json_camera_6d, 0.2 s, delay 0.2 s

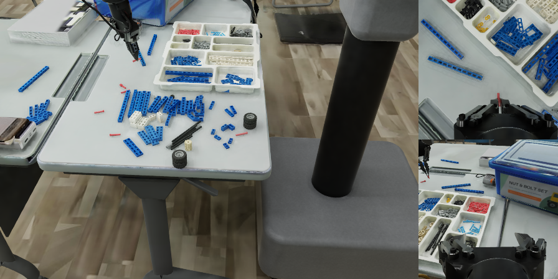R 121 -468 1255, -79 55 28, -17 -62 76, 88. L -194 -218 1061, 14 68 72, 65 48 -58, 3. Camera 568, 0 -77 -64
{"right": {"position": [0.121, -0.468, 1.255], "rotation": [-0.593, -0.555, -0.584, -0.169, -0.623, 0.764], "gripper": 0.088}, "left": {"position": [-0.194, -0.218, 1.061], "rotation": [0.745, -0.548, 0.379, 0.653, 0.484, -0.583], "gripper": 0.003}}

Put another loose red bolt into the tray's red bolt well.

{"right": {"position": [0.121, -0.468, 1.255], "rotation": [-0.593, -0.555, -0.584, -0.169, -0.623, 0.764], "gripper": 0.088}, "left": {"position": [-0.187, -0.233, 1.066], "rotation": [0.692, -0.602, 0.398, 0.709, 0.464, -0.531], "gripper": 0.000}}
